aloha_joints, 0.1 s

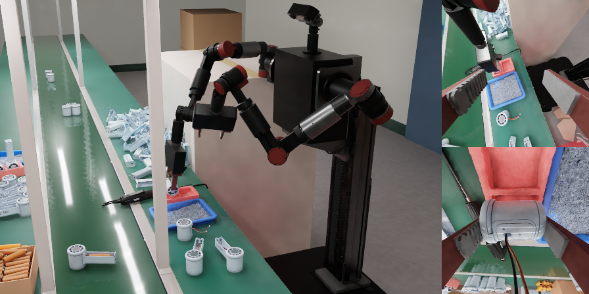R joints 4 116 -69 -51 -38 -42 53, 508 -154 90, 14 -3 -99, -1 100 -3, 64. L joints -136 -111 112 -97 -47 117 45, 404 28 339, -11 -66 -74, -95 28 -12, 70. Camera 943 1615 903, -32 -88 -34, -94 34 0
[-2.368, -1.940, 1.958, -1.687, -0.824, 2.046, 0.788, 0.99, 0.072, 2.021, -1.204, -0.889, -0.657, -0.740, 0.933, 0.92]

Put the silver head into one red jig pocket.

[-2.368, -1.940, 1.958, -1.687, -0.824, 2.046, 0.788, 1.00, 0.051, 2.025, -1.211, -0.874, -0.661, -0.739, 0.941, 0.34]
